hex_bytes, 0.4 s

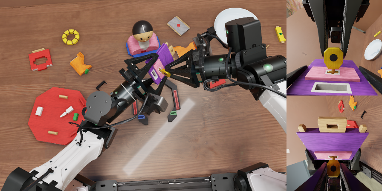R 59 552 256, -91 40 10, 38 91 -19, 21. L 31 566 276, 76 -17 62, 36 91 -19, 80. Camera 850, -2 94 33, 100 2 0

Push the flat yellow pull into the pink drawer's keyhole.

8038047FC800800800FFF7F780580680080080091E
